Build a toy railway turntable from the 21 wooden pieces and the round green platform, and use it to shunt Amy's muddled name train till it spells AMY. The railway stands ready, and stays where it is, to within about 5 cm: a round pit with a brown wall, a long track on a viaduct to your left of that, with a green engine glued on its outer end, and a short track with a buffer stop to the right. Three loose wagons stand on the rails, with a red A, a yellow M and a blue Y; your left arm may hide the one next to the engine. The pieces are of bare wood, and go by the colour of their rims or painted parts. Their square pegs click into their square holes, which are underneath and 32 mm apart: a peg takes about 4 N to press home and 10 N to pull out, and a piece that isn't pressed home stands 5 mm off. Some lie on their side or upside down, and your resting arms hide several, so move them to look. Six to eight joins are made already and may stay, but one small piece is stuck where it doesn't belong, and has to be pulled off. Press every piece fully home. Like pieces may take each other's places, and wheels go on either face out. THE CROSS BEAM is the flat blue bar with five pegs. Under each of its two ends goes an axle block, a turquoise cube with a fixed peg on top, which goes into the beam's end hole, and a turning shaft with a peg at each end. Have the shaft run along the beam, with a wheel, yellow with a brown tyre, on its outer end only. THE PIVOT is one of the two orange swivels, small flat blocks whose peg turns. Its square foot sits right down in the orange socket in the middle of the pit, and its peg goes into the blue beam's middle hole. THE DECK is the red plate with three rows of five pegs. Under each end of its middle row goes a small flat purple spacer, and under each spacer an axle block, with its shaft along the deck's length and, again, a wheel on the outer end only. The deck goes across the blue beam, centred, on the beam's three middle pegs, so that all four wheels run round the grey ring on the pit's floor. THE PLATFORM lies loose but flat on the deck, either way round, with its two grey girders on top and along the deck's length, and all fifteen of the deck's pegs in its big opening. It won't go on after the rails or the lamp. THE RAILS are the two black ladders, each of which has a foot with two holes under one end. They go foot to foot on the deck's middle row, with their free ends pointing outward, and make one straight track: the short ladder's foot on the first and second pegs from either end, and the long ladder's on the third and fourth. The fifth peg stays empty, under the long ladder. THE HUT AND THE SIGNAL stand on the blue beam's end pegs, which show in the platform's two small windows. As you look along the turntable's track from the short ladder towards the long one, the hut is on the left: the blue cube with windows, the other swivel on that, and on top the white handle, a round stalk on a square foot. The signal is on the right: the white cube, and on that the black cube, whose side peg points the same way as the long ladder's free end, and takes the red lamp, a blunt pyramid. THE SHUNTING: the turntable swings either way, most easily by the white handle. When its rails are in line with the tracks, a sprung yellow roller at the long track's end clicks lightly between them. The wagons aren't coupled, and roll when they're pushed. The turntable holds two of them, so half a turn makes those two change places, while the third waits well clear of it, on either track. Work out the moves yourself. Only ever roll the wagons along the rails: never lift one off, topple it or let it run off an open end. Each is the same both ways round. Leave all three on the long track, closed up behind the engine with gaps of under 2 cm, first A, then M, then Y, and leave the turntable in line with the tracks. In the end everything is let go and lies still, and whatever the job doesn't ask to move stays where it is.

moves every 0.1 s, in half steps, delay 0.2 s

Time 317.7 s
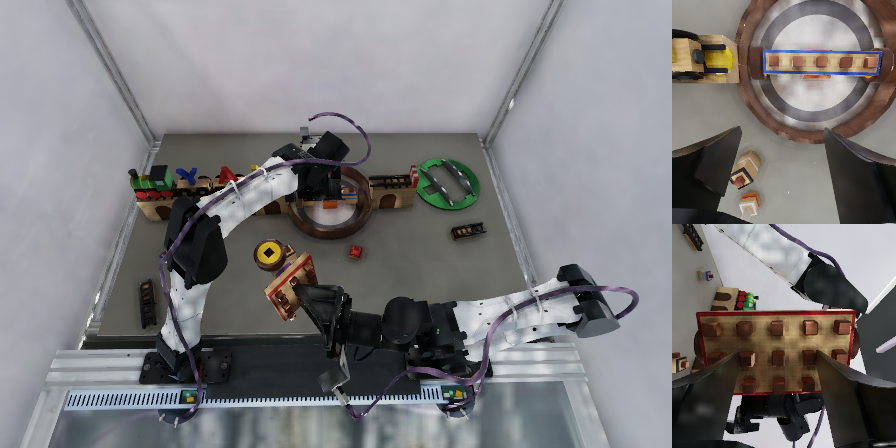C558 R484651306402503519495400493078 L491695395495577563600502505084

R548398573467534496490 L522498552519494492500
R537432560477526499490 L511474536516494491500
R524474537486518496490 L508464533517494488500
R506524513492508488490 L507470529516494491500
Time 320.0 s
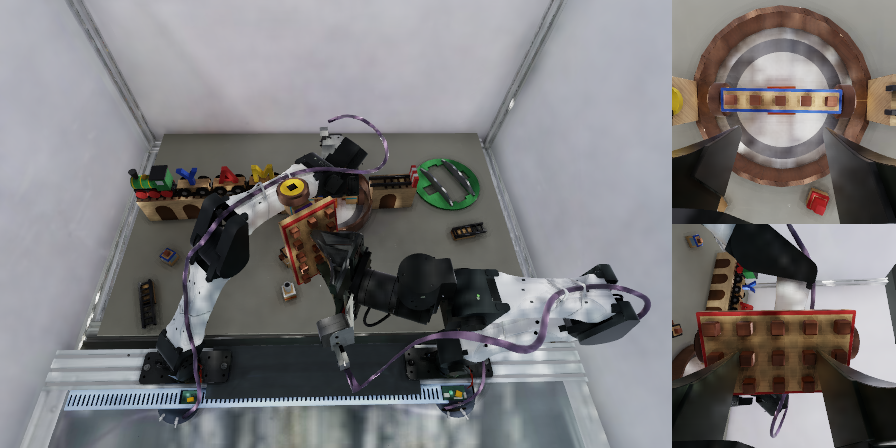C558 R491635317407512534492401512078 L498698404497570571600499506084

L499504496
R523496526481512493490 L501504496
R545494551462524485490 L501504496
R566476578447538485490
R577466585439544492490
R580486582434544495490
R581508578429544495490
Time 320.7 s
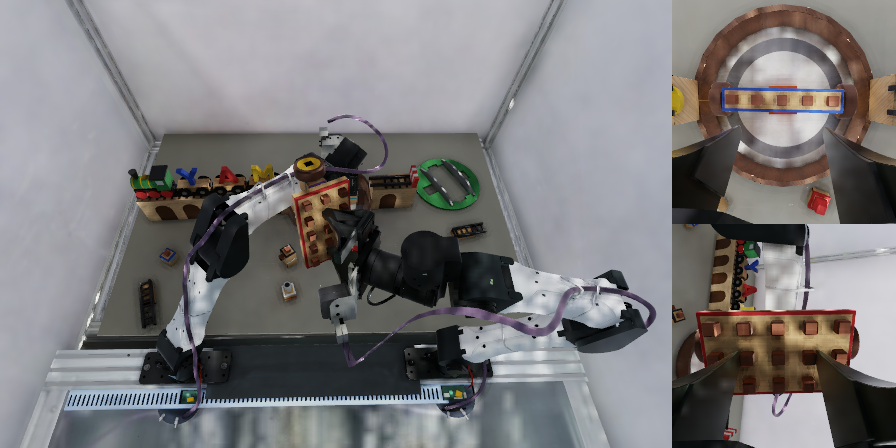C558 R499626329415518549497405530078 L497699404496571571600499506084

R579530572426546498490
R577536566423546503490
R574548557423546509490
R572552551425546515490
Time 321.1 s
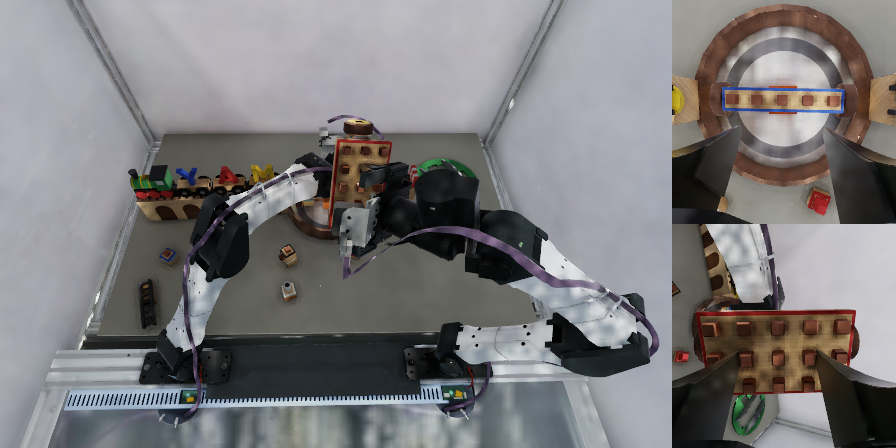C558 R512622345431532565513417555078 L497699404496571571600499506084

R571562545427546521490
R567568540428546524490
R566578538429546528490
R561582535432546530490
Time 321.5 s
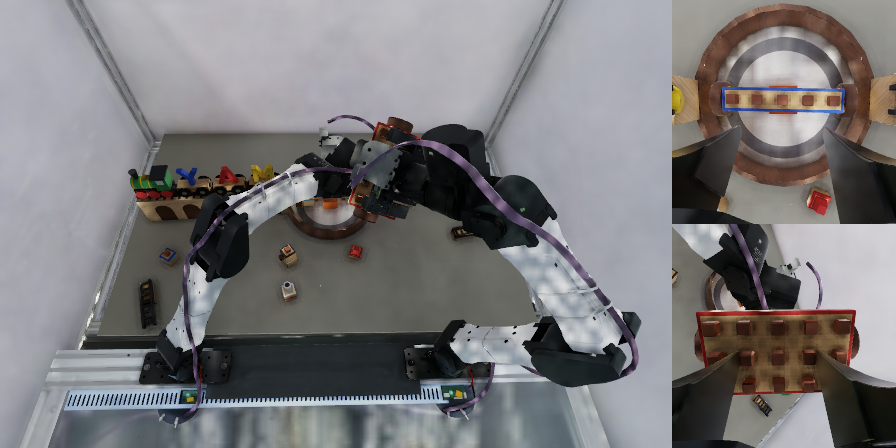C558 R525628357448547571539439569078 L497699404496571571600499506084

R557594528434544531490
R553602521439542532490
R545616509442536529490
R537636499444532524490
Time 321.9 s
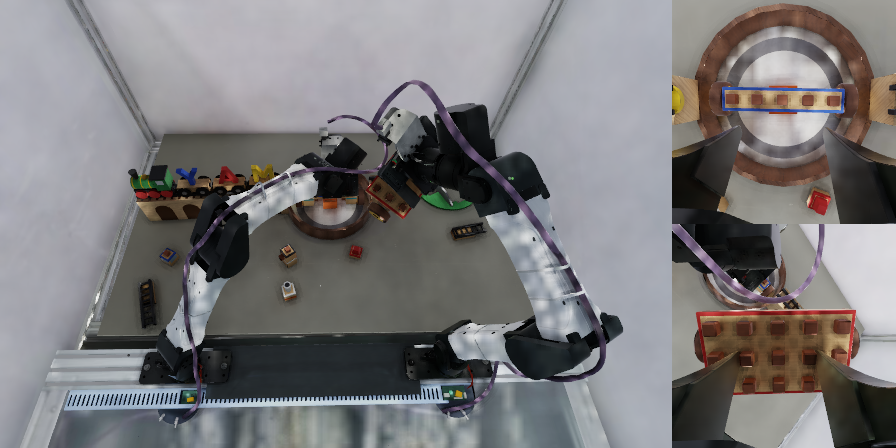C558 R538638367462560570566464566078 L497699404496571571600499506084

R523650487447522519490
R514652479453518517490
R506630471462510512490
R499606465469506509490
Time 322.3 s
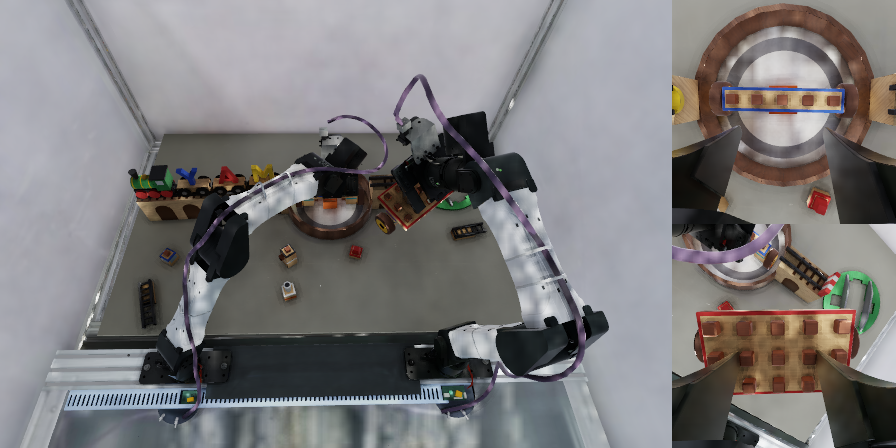C558 R546659368469574560578484560078 L497699404496571571600499506084

R495580458478502509490
R496574453480500508490
R495554458483500507490
R494536466485500507490
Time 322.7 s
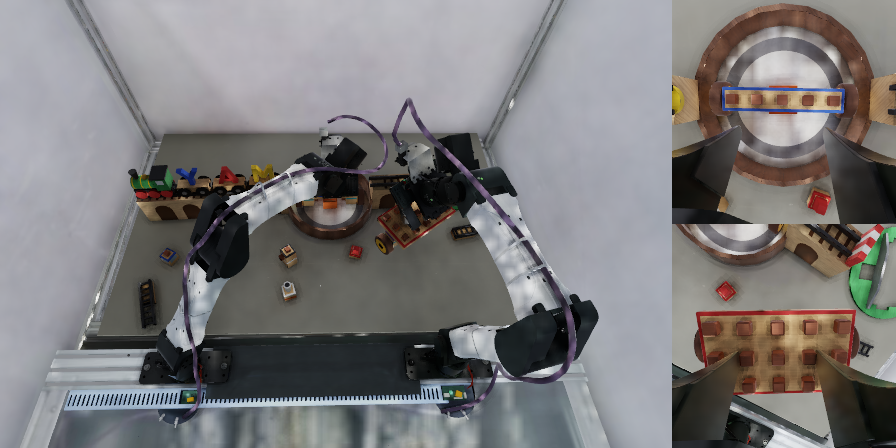C558 R547673365471580553581491558078 L497699404496571570600499506084

R492518475488500508490
R491512478490498507490
R492514473490498507490
R494516473487498506490
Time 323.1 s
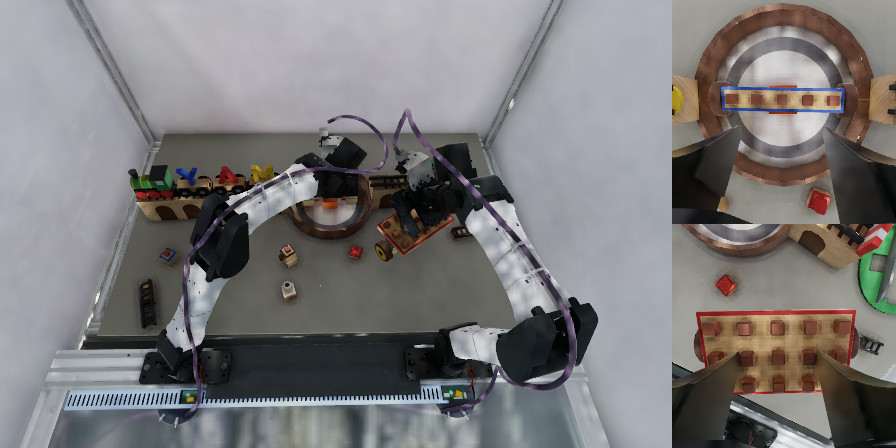C558 R547676364471580552581492558078 L497699404496571570600499506084

R494516475489498505490
R497512478490498503490
R498510482492500502490
R502506487494500500490
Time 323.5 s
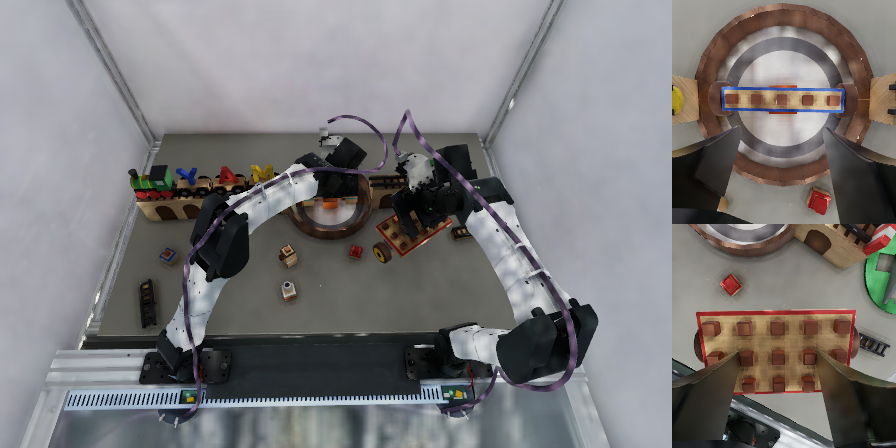C558 R546677362469581550581495559078 L497699404496571570600499506084

R502504493
R501502497
hold
hold
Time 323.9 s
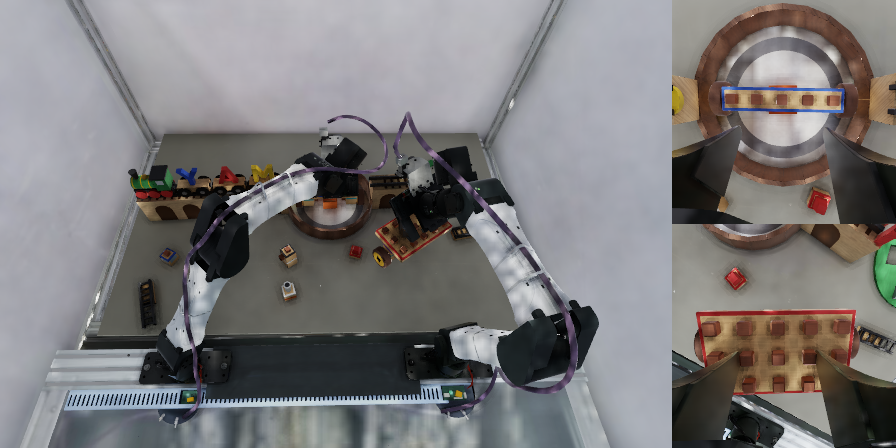C558 R546678360468582548581497559078 L497699404496571570600499506084

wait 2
L498506515
L498510526
L500514534
L500514540
L501524535
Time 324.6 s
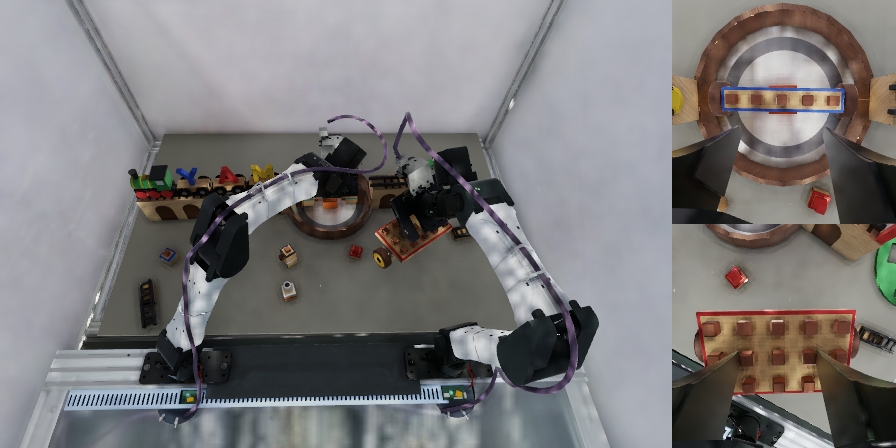C558 R546678360468582547581497559078 L497698405497571571600498506084

L501530529
L501530525499504504500
L504524526
L505522530
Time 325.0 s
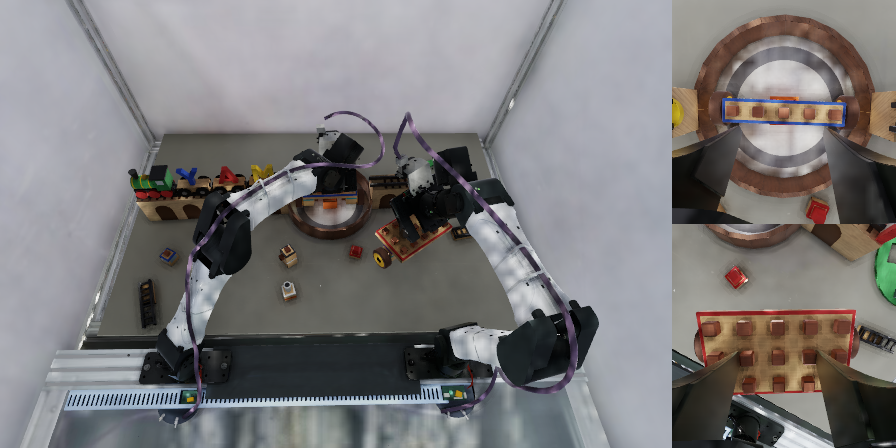C558 R546678360468582547581497559078 L496700408496571570600498508084

L507518529
L508514527
L507510521
L508508520
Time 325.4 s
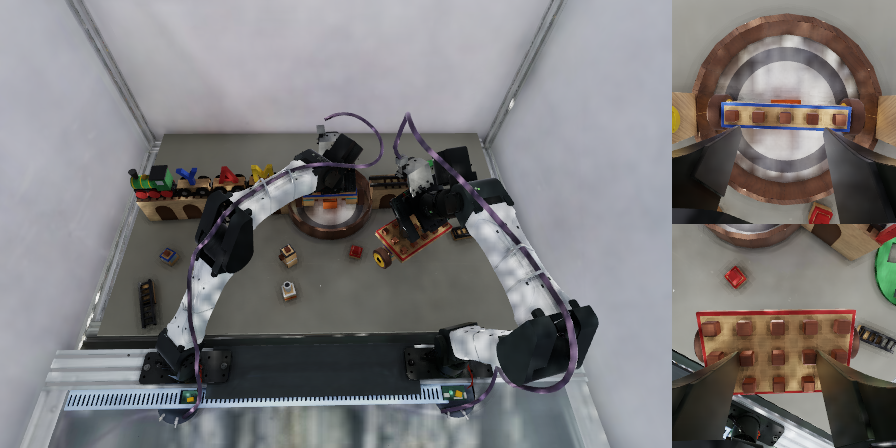C558 R546678360469582547581497559078 L496702409496572569600499508084

L508506520
L508506519
L507506517
L503508510
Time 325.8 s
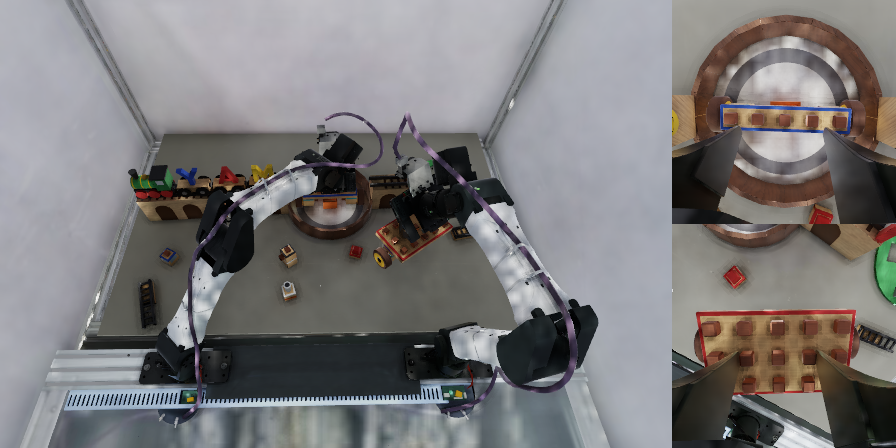C558 R546678360469582547581497559078 L496702410496571570600498507084

L504504505
hold
hold
hold
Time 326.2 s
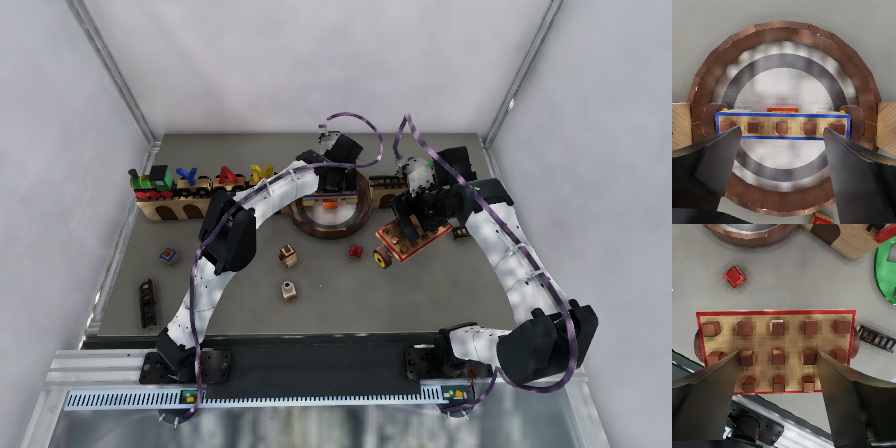C558 R546678360469582547581497559078 L497703412497571571600499506084

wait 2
L501504502
L499508504501500497500
L499514504
L499520503
L496522499
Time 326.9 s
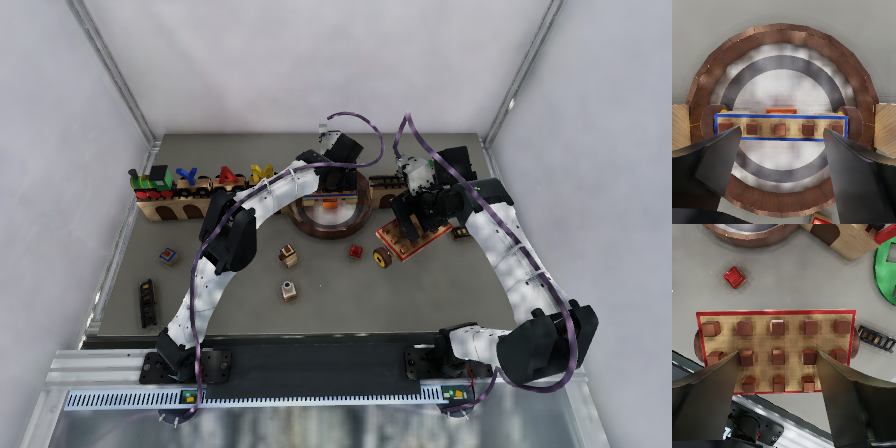C558 R546678360469582548581497559078 L498703413498570572600497506084

L492526494
L491526492497500503500
L489530491495500504500
L491522490495500504500
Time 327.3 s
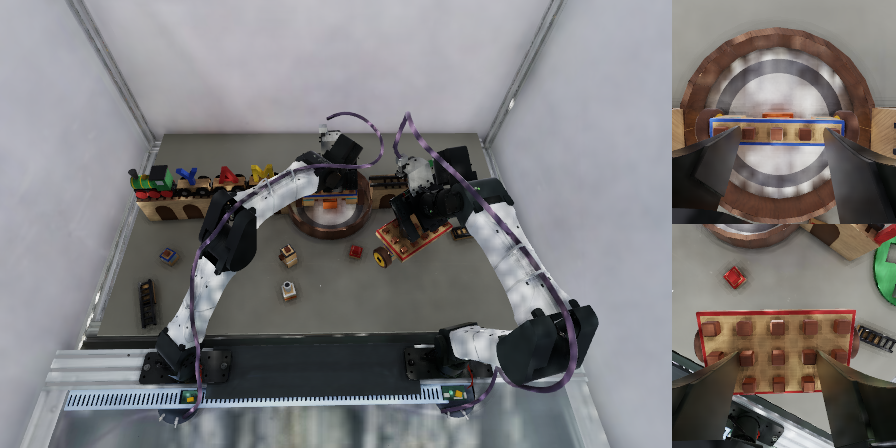C558 R546678360469582548581497558078 L498705413498569572600497506084

L491520490495498504500
L491520490495498504500
L491520490495500504500
L491520490495500504500
L491520490495498504500
L491520490495498504500
L490520488495498504500
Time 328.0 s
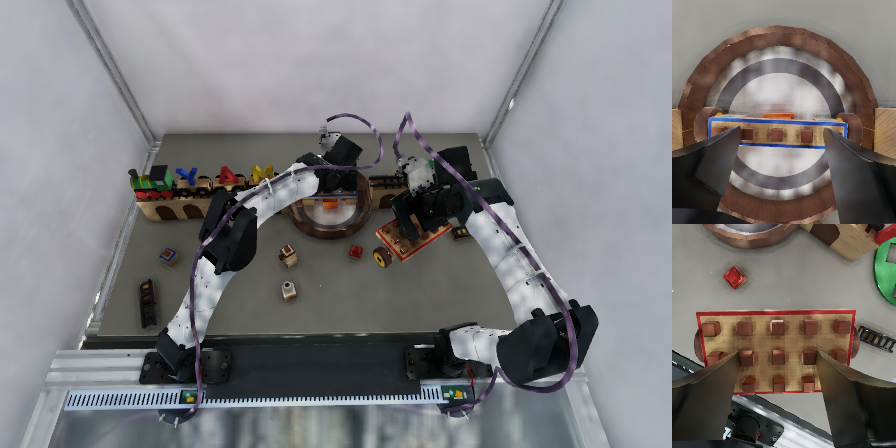C558 R546678360469582548581497558078 L498705413498569572600497505084

L490520488495500504500
L491520486493500504500
L491520486491500505500
L491520486491500505500
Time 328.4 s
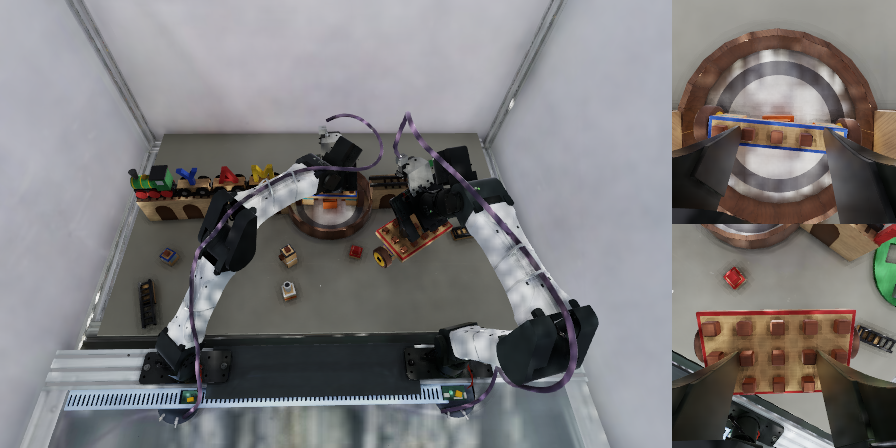C558 R546678360469582548581497558078 L498705414498568574600496506084

L491520486491500505500
L493512485491506505500
L495506485489512505500
L496498487491514505500
L494490487491516505500
L493492490492512502500
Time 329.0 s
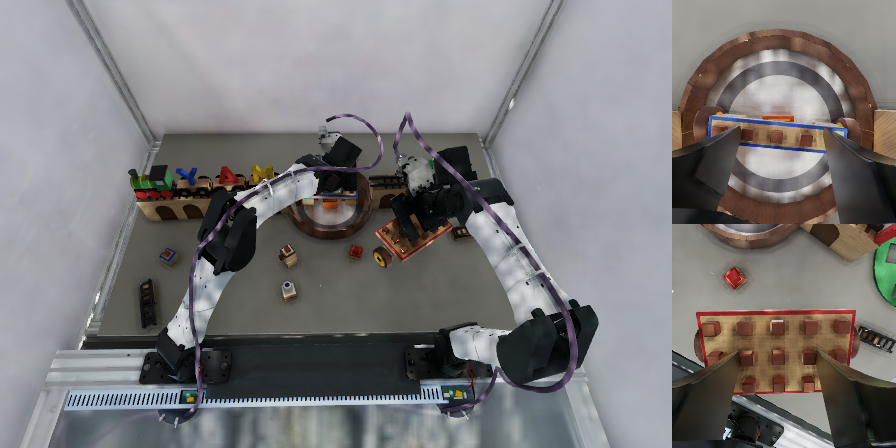C558 R546678360469582548581497558078 L498705414499568573600497504084

L493494492496510499500
L492500494496506499500
L492506496
L492510496
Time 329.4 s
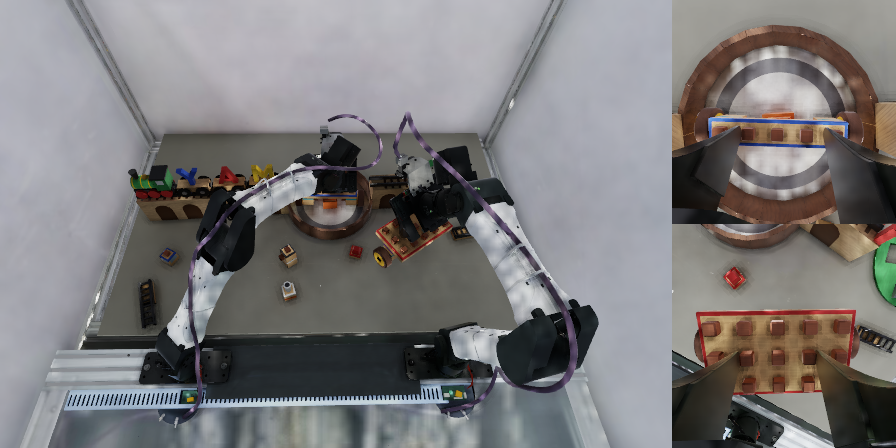C558 R546678360469582548581497558078 L498705413502569572600497500084

L492516494
L489520493495502504500
L501496504
L501496504
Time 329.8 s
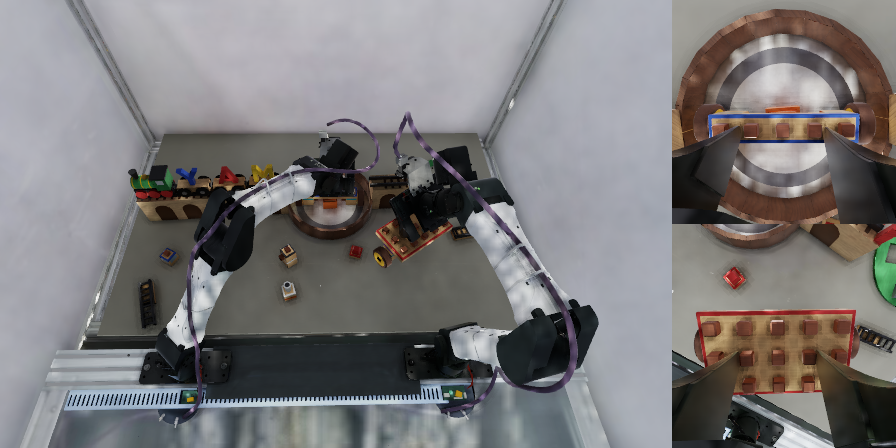C558 R546678360469582548581497558078 L496708411502572570600499499084

L501496504
L501496504
L501496504
L501496504
L501496504
L501496504
L501496504
L501496504
L501496504
L501496504
L501496504
L501496504502502499479
L501496504502502499479
L501498504502502499483
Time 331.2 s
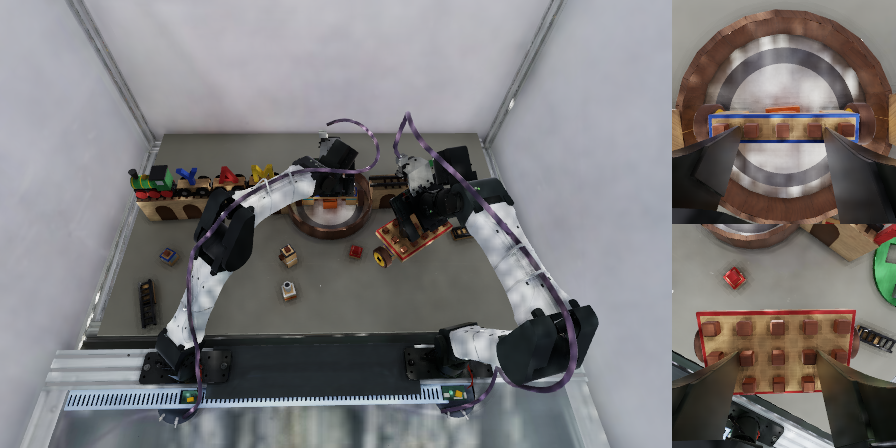C558 R546678360469582548581497558078 L497708411502572570600498499080

L499498503502500499486
L499498503502500499486
L499498503502500499486
L499498503
L499498503
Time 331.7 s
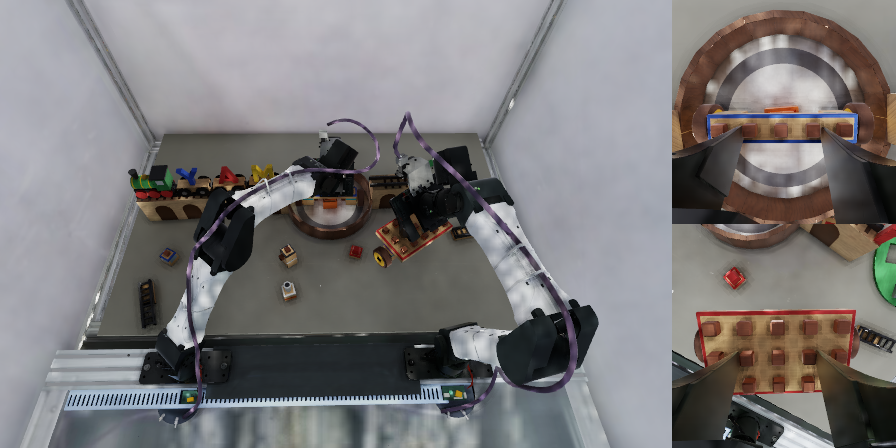C558 R546678360469582548581497558078 L497708411502571570600498498078

L499498503
hold
hold
L499498503
hold
L499498503
L499498503
L499498503
hold
L499496503
L499498503
L499498503
hold
L499498503
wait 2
L505496503502508499490
L511496503501516497490
L516494503502528499490
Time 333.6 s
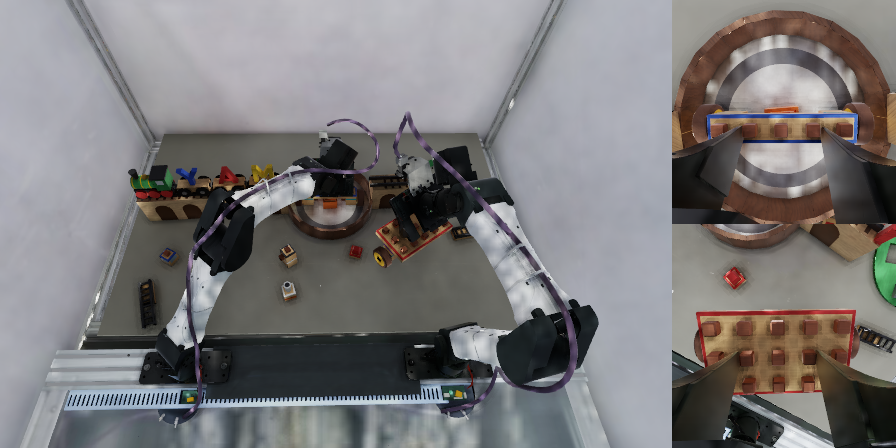C558 R546678360469582548581497558078 L497708411503571570600498498078

L518492503503540497490
L519492500504552499490
L521492500504560499490
L522494495502568499490
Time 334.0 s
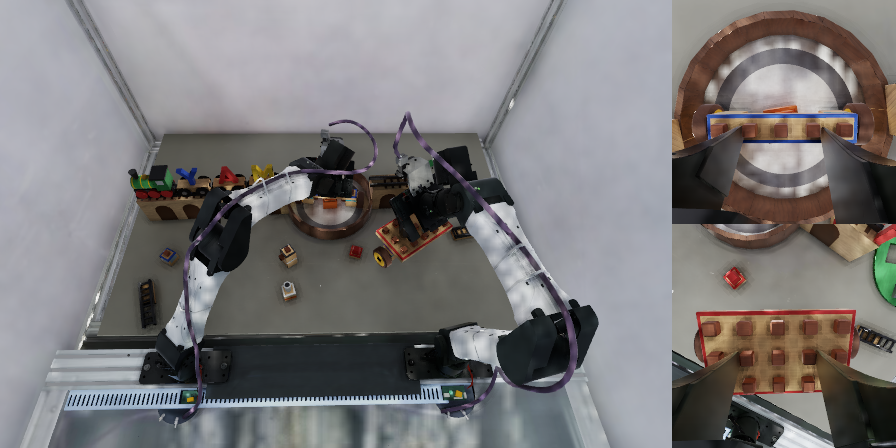C558 R546678360469582548581497558078 L497708411512571570599498485078

L520496492502572499490
L519496488502576499490
L519498486502578499490
L516500483501576502490
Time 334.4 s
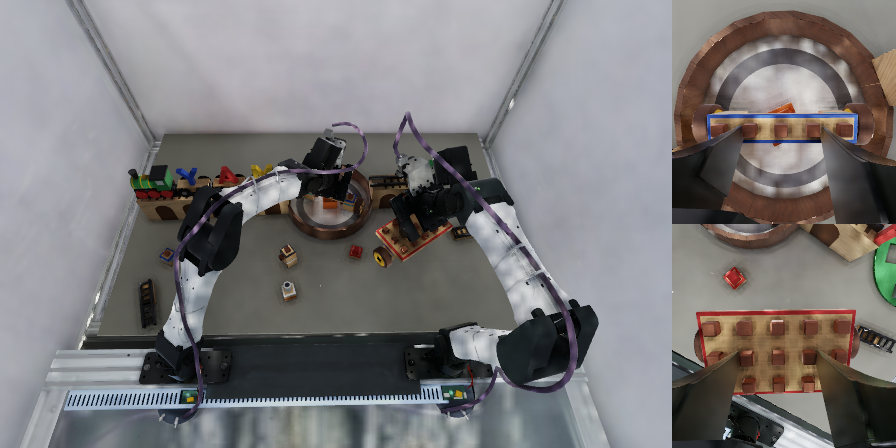C558 R546678360469582548581497558078 L498708411531571563590498457078

L513502481501576502490
L511502480500570500490
L509502481498564501490
L506502486499554503490
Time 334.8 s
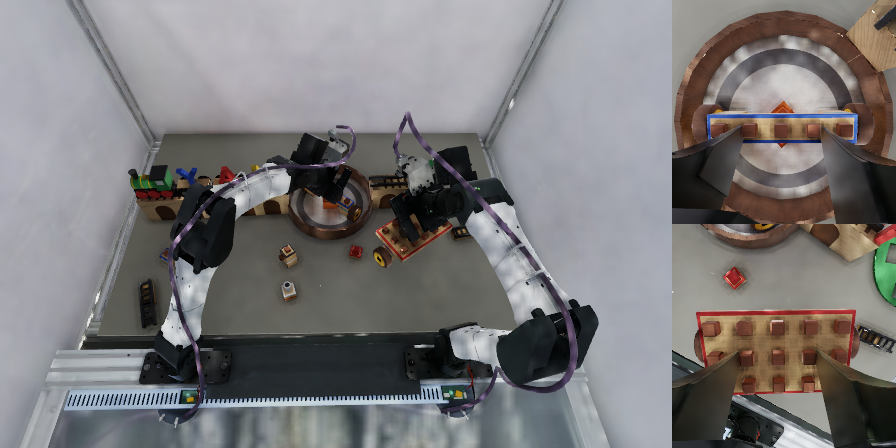C558 R546678360469582548581497558078 L498708411550570551572498431078

L507500489499546503490
L505500494499534503490
L503500497499522503490
L503500497499514503490
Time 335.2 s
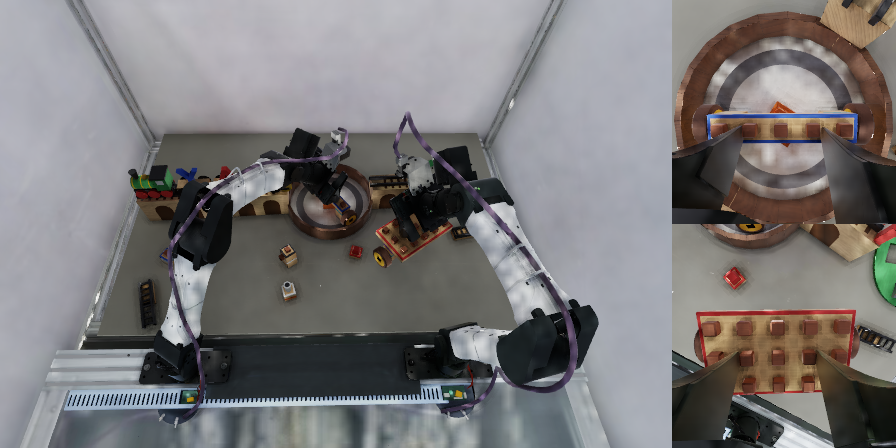C558 R546678360469582548581497558078 L498708411560569539556498417078

L503500497499508503490
L502500499497506503490
hold
hold
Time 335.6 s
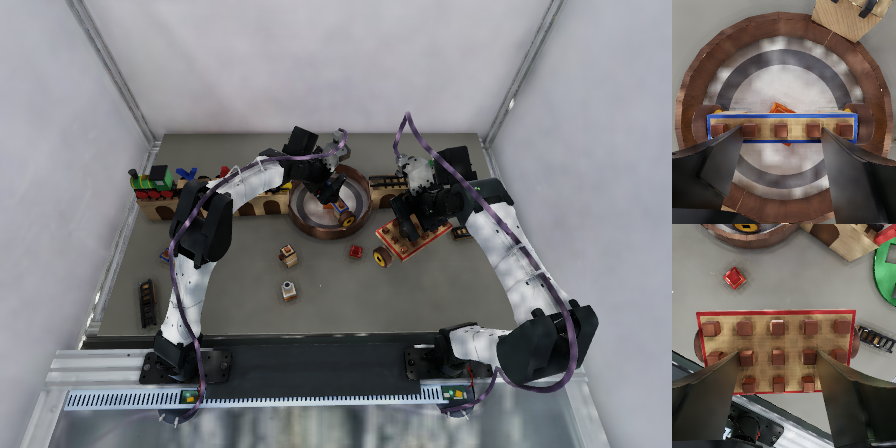C558 R546678360469582548581497558078 L498708411562569537552499415078

hold
hold
hold
hold
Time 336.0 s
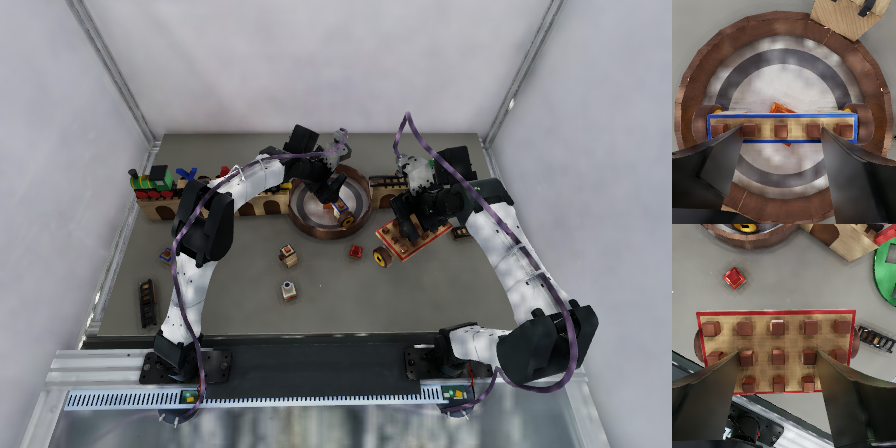C558 R546678360469582548581497558078 L499708411562570535551498414078

hold
R528476496489512499490 L501496502503498497514
R556454491480526496490 L501494504505496496507
R558424524487526493490 L499498498503496497506
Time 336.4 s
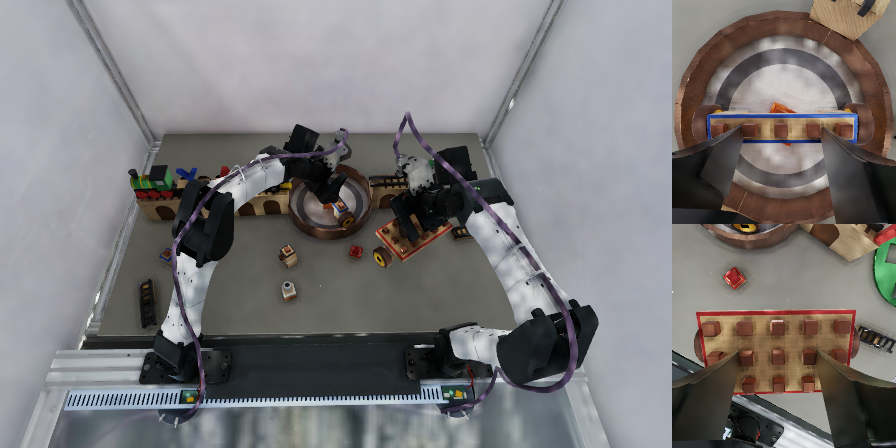C558 R547677360469582548581497558078 L499708411562571535551498414078

R543414550498520492490 L495502497
R513424569505508490490 L492492496500496500500
R494434581509500489490 L492482494
R477446587511496488490 L491472492
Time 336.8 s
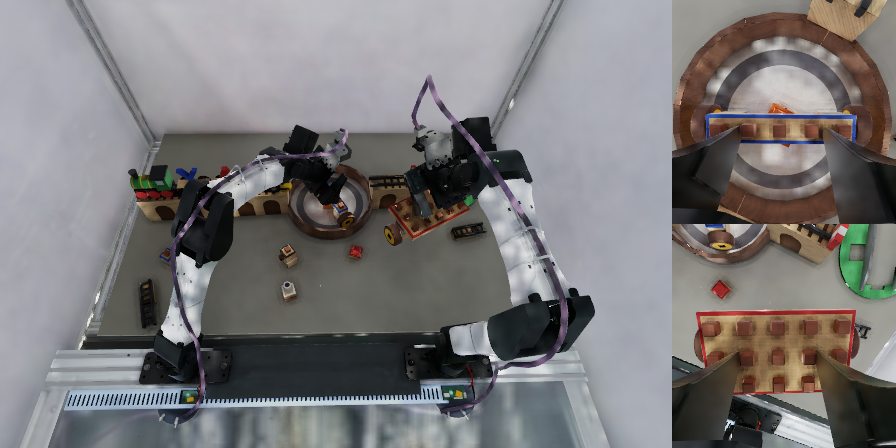C558 R553662370476581553587494549078 L499708410563570535550498414083

R461452592515492487490 L492460494499496503500
R445462592515490489490 L481438485
R439470592517490488490 L470414478499496503500
R428482593517492493490 L463392476
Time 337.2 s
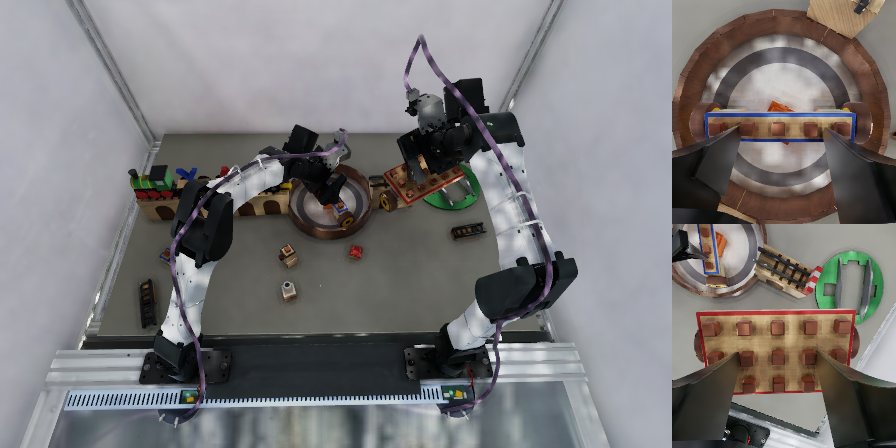C558 R547652386476577559585488551078 L497708409561572533551497414084

R420488592519492494490 L457370476503496497500
R411498591518492497490 L432336502512490492500
R402504589518494498490 L410310528520486490500
R397516580516496503490 L383302541526480488500
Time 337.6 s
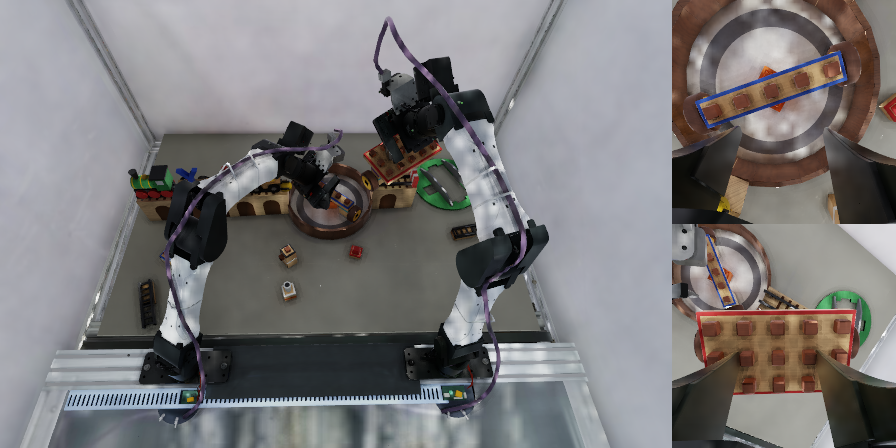C558 R535651400474574562581482555078 L489704403555579526554491416084

R395528572514498506490 L367310537527478487500
R397544559509502508490 L359332517526478490500
R400550554505502509490 L358348502525478492500
R405560546502506512490 L359360489525478492493
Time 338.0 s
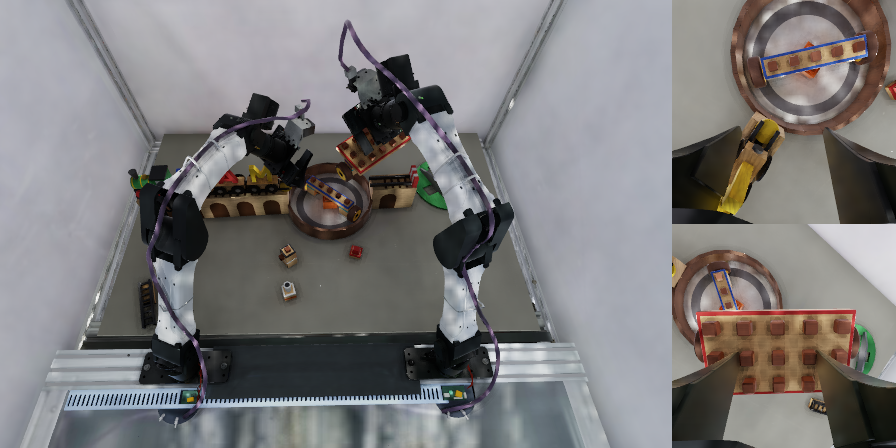C558 R519658410470572563578481559078 L467685408552578536565492424084

R409568539498506513490 L357370479525478494493
R424582524493510513490 L355384465524476495491
R433598513488512510490 L355400453522474497495
R450608501481512508490 L358416439522474497493
